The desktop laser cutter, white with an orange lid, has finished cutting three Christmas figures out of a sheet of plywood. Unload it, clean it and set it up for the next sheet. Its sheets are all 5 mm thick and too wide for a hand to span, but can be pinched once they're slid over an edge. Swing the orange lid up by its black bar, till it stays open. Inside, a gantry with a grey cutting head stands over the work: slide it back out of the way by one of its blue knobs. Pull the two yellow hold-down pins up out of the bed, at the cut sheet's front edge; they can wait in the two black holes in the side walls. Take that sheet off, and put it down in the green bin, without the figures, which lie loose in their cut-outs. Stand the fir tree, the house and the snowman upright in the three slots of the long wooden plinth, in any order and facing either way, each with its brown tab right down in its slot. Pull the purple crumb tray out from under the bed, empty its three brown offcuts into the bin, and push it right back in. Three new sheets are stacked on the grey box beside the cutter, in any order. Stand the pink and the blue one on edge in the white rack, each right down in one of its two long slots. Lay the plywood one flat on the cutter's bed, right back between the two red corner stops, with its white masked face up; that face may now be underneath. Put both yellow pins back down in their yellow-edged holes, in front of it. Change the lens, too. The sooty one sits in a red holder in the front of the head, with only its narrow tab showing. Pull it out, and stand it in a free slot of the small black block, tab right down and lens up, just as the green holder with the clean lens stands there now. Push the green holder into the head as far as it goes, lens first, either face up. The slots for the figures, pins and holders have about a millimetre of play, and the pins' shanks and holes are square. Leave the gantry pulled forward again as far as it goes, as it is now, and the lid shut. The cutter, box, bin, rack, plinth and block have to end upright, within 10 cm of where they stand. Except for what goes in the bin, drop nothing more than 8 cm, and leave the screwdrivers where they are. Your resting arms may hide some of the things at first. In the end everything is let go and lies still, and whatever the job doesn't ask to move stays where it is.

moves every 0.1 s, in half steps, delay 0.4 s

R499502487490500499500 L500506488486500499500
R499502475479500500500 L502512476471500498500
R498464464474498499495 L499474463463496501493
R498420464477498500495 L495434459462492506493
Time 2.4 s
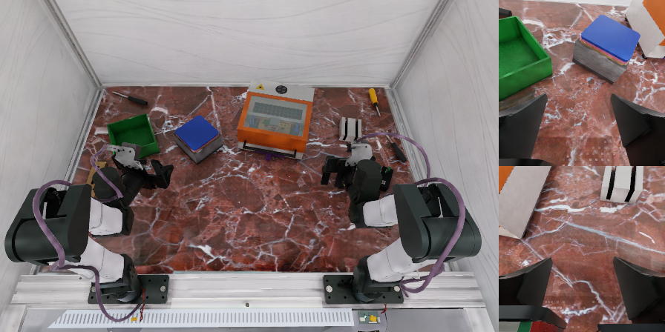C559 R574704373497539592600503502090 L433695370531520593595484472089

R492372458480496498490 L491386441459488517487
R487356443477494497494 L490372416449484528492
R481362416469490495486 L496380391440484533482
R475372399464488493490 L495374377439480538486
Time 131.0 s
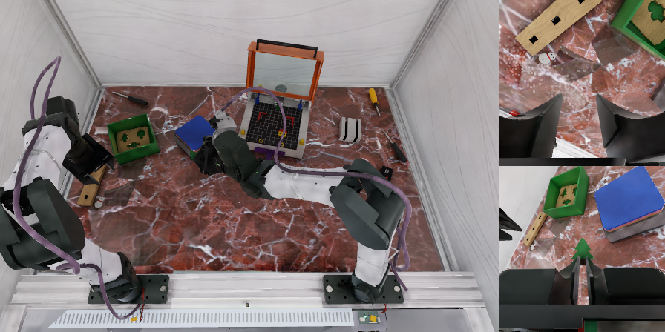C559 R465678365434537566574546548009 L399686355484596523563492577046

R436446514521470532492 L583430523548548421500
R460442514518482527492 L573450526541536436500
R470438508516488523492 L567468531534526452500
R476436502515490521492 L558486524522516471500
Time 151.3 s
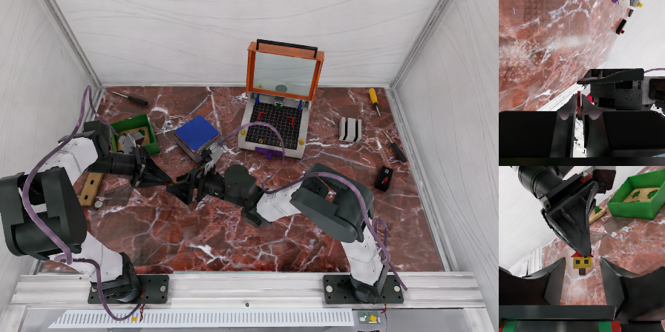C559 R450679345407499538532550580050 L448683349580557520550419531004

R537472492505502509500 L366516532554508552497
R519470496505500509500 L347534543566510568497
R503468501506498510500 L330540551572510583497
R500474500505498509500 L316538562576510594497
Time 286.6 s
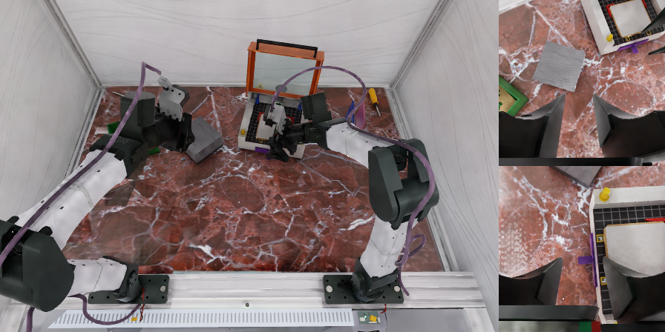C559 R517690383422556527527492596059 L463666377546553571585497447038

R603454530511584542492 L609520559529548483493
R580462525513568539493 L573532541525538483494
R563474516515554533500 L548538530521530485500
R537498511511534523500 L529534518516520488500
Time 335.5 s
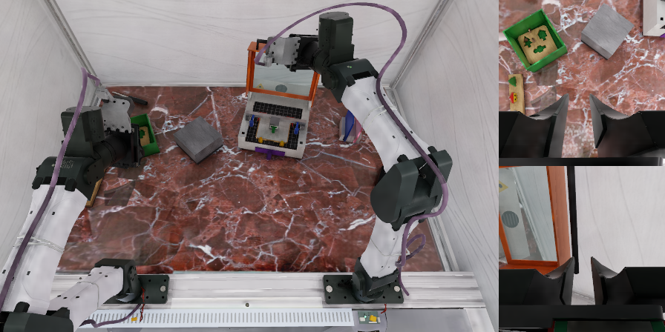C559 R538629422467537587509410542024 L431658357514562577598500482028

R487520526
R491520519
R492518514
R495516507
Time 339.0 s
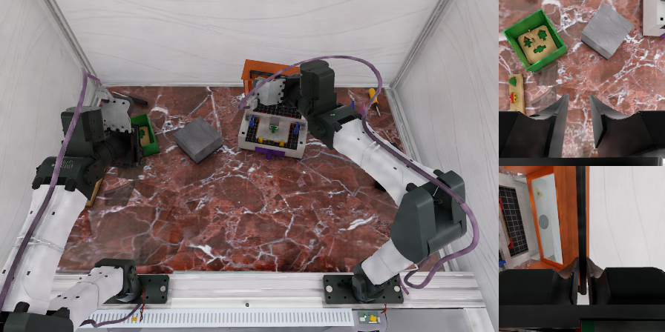C559 R530642403468532589507407536010 L431658357514562577598500482028

R492580442501502506500
R492586447501500506500
R492590454500500507500
R492594458500500507500
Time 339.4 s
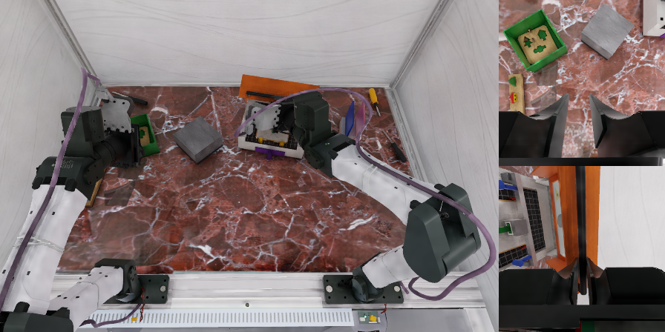C559 R528651393469530590507406534010 L431658357514562577598500482028

R494598466500500507500
R493604472501500506500
R496612481
R498614489
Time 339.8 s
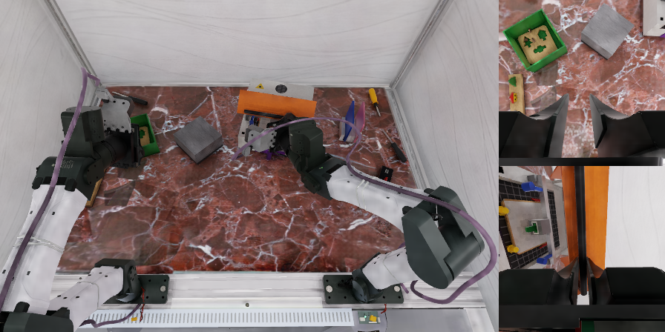C559 R527661386468527591508405531010 L431658357514562577598500482028

R501604497499498505500
R505584504501498506500
R507562508504498507500
R507552508504498507500
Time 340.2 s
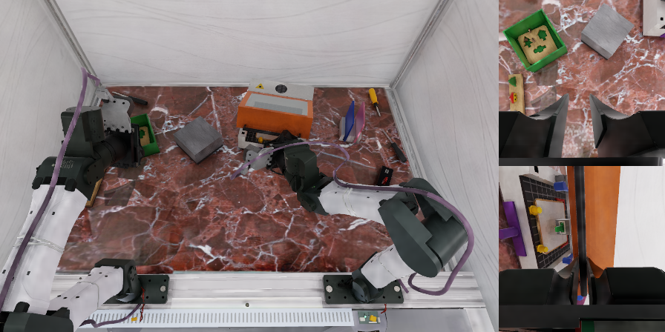C559 R525676381468527591507405530010 L431658357514562577598500482028

R509550507502498503500
R512550505498498501500
R510534501
R510520497
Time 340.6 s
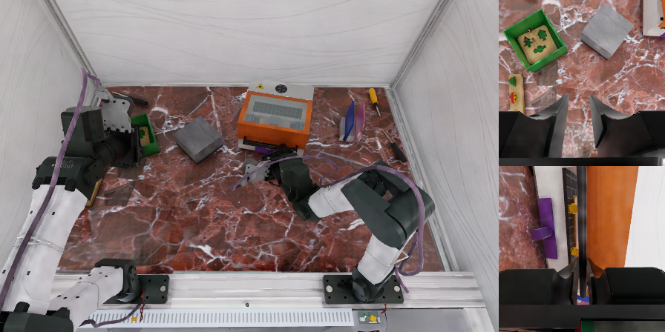C559 R525692382469529590506406533010 L431658357514562577598500482028

R509512495
R510512494
R510512494
R510512494
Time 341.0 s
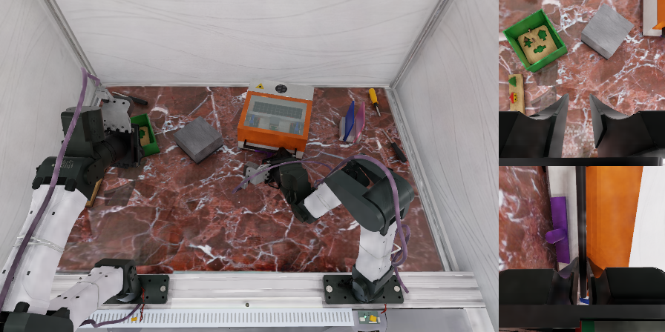C559 R526698383468529590506406532010 L431658357514562577598500482028

R509512495
R509512495
R508512493
R508510493
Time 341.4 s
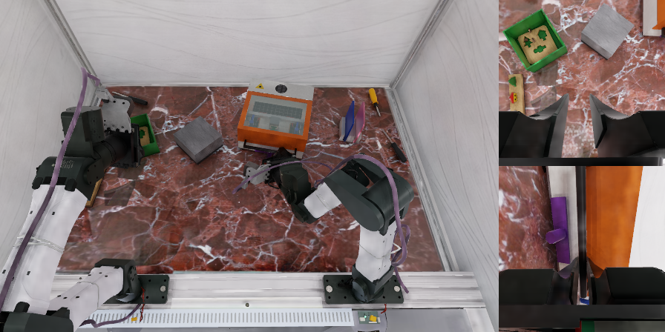C559 R526698383468529590507406532010 L431658357514562577598500482028

R508512493
R508512493
R508510493
R508512493496504498527
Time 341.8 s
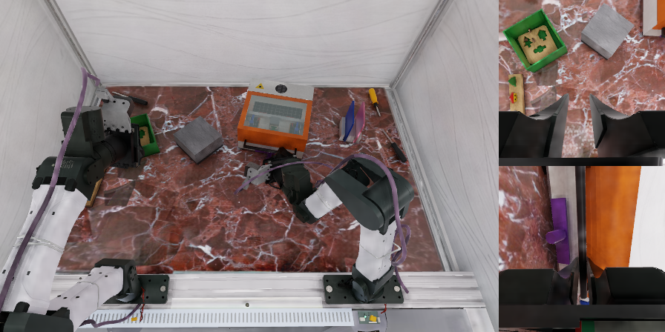C559 R525698383466528590507406532010 L431658357514562577598500482028

R508512493496504498527
R505508497498504497521
R496498505
R497490490
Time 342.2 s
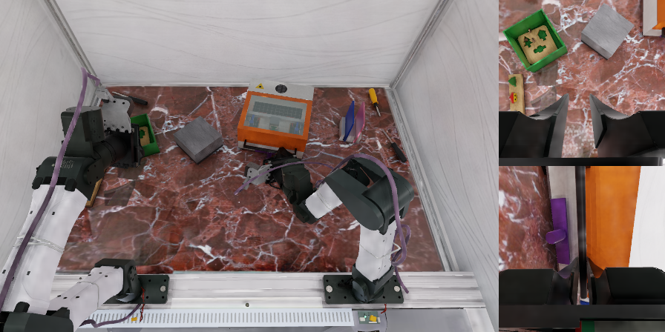C559 R526698383466528590507406532012 L431658357514562577598500482028

R500486477
R508488458498500501500
R512484445497500502500
R524488437484504509500
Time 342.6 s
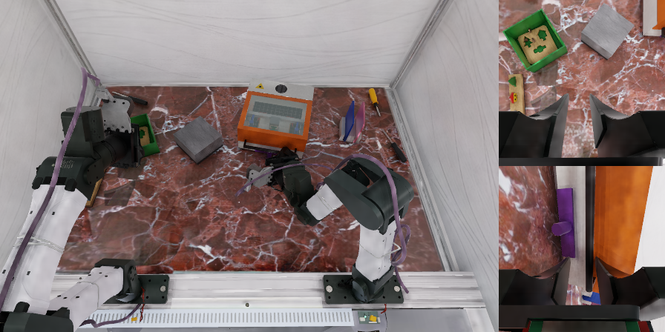C559 R528700382468530590506406533036 L431658357514562577598500482028

R537496437472510516500
R556488437456524532500
R569476439447534547500
R577456441441546562500
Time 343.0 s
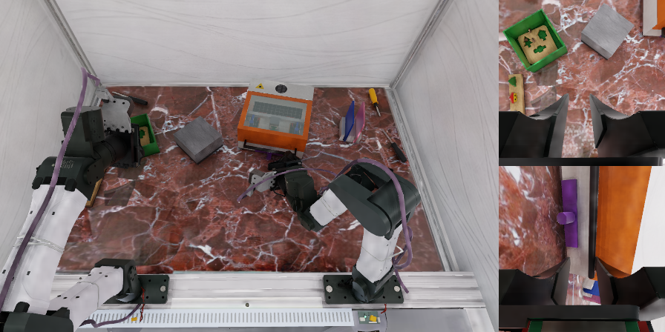C559 R530699376470531590505406534037 L431658357514562577598500482028

R586450441437552570500
R576444444438552576500
R569438443440552579500
R563440442441550581500
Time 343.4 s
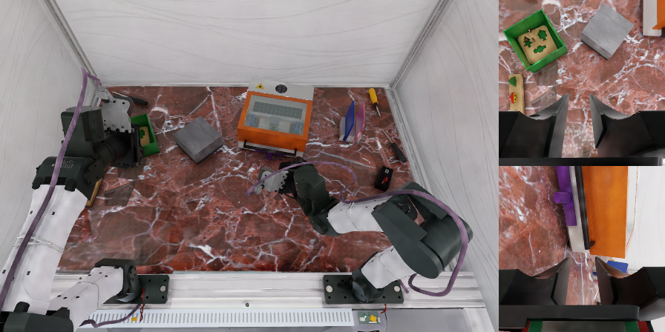C559 R538692369474539588525414545037 L431658357514562577598500482028

R559438442444550582500
R551436449450546578500
R544434453458544575500
R532440460467534563500
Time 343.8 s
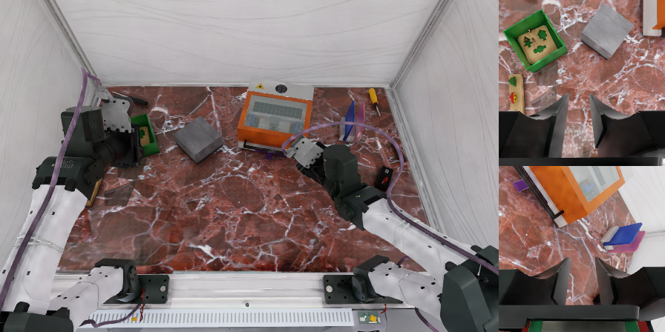C559 R553678364483548586566441546037 L431658357514562577598500482028

R525444467477528555500
R514452476487518540500
R509456488492512530500
R498468492497504518500
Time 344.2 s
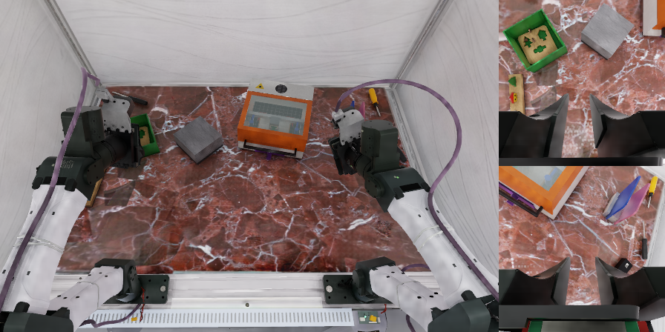C559 R566666361489558580592476530037 L431658357514562577598500482028

R491476496498498513500
R485482497501494509500
R486480499502494508500
R487478501504494507500
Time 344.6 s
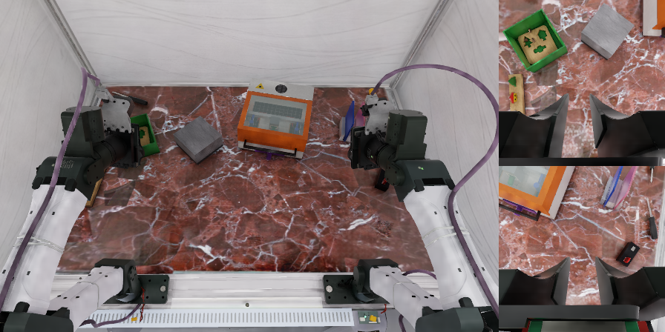C559 R572660358490562578598495517037 L431658357514562577598500482028

R488476503504494507500
R490478503505496504500
R494486501
R497496499
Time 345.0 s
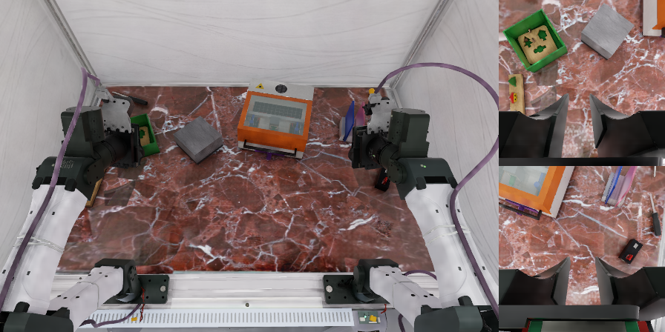C559 R572660358489563577599497516037 L431658357514562577598500482028

hold
hold
hold
hold
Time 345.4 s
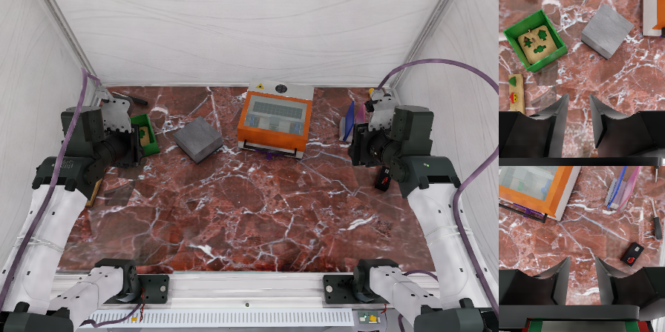C559 R570658358487562578598499518037 L431658357514562577598500482028

hold
hold
hold
hold
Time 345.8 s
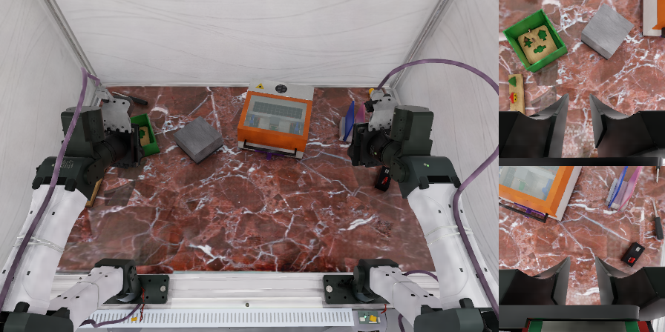C559 R570658358486562578598500518037 L431658357514562577598500482028

hold
hold
hold
hold
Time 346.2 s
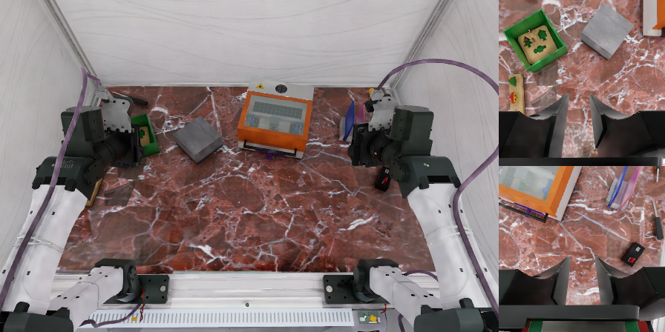C559 R570658358486562578598500518037 L431658357514562577598500482028

hold
hold
hold
hold
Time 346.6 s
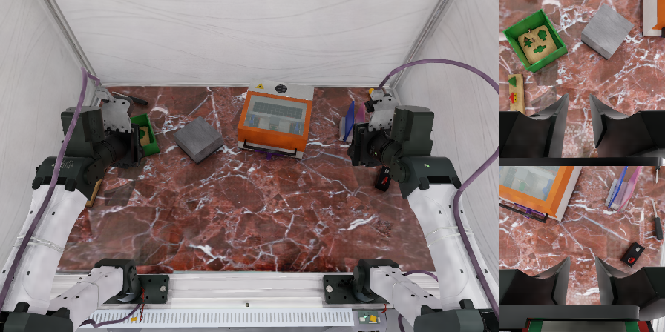C559 R570657358486561578598500518037 L431658357514562577598500482028

done
